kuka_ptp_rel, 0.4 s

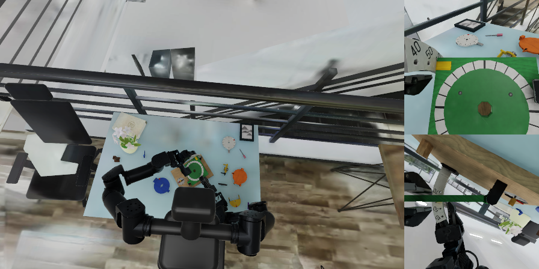R joints -17 -33 108 -89 72 68 -26, 279 -35 111, 81 58 0, -29 41 87, 23. L joints -36 46 -74 -102 -42 3 -29, 433 47 134, 41 -57 -71, -41 58 -70, 26. Camera 72 -22 1427, 37 1 -93, 8 -100 2

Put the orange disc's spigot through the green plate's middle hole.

R: PTP_REL {A1 1.72, A2 -1.90, A3 0.67, A4 -1.41, A5 0.67, A6 1.61, A7 -1.34}
R: GRIP(23.7)
L: PTP_REL {A1 0.45, A2 3.64, A3 0.78, A4 -4.46, A5 0.76, A6 0.47, A7 -0.75}
L: GRIP(27.6)
